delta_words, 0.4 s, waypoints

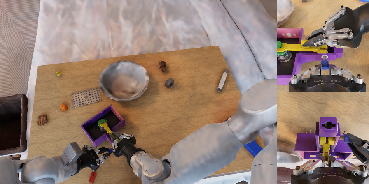R -104 812 318, -55 50 67, -77 1 -64, 9. L -111 840 254, 53 73 44, 63 0 -77, 17. Camera 977, 0 85 53, 100 0 0

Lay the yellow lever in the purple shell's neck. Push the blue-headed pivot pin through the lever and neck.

R near 1 tipnear 1 close 9 L up 2 away 1 tipaway 0 close 15
